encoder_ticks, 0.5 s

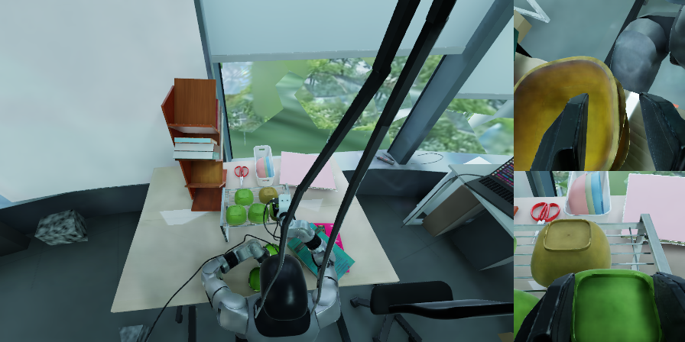R joints -68 -27 22 -5 88 51 -73, 418 -57 221, 93 2 -36, 2 -100 0, 48. L joints -58 40 -64 0 -22 -22 -74, 140 -31 69, -60 -59 -54, -48 81 -34, 31. Camera -115 66 1021, 67 -3 -74, -6 -100 -1
1271,1737,2293,1992,3049,2625,1221,48,1392,2498,1320,2046,1792,1792,1210,31

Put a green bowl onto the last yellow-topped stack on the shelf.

1307,1740,2314,1975,3004,2599,1259,69,1389,2499,1313,2050,1791,1788,1214,0
